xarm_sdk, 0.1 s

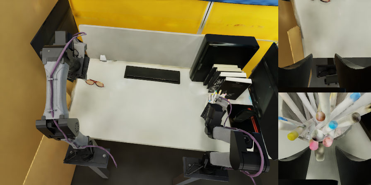R 306 -365 44, 79 -37 -49, -42 -91 2, 53. L 280 353 317, 47 0 -88, -3 -100 -1, 48. Camera -189 46 957, 54 3 -84, 10 -99 3
right.set_servo_cartesian([306.0, -364.6, 43.8, 178.1, -60.6, -23.2])
right.set_gripper_position(514)
left.set_servo_cartesian([279.9, 353.4, 316.9, -179.1, -28.2, -2.0])
left.set_gripper_position(472)

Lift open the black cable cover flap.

right.set_servo_cartesian([305.9, -362.5, 47.3, 179.0, -60.7, -24.0])
right.set_gripper_position(523)
left.set_servo_cartesian([280.0, 353.4, 317.0, -179.1, -28.3, -2.0])
left.set_gripper_position(469)
